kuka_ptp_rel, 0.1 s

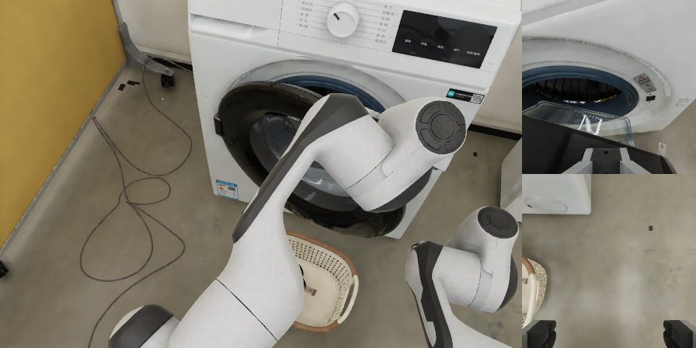R joints -1 -39 -1 -159 -1 120 44, 325 -262 310, 0 0 -100, -1 -100 0, 78. L joints 10 -24 -40 -101 9 104 21, 424 -34 636, 51 16 -85, -8 -97 -23, 0. Camera -132 51 1393, 49 12 -87, 25 -97 0

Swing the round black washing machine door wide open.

L: PTP_REL {A1 -1.82, A2 -2.96, A3 2.68, A4 -1.80, A5 -2.04, A6 -2.41, A7 0.96}
L: GRIP(0.0)
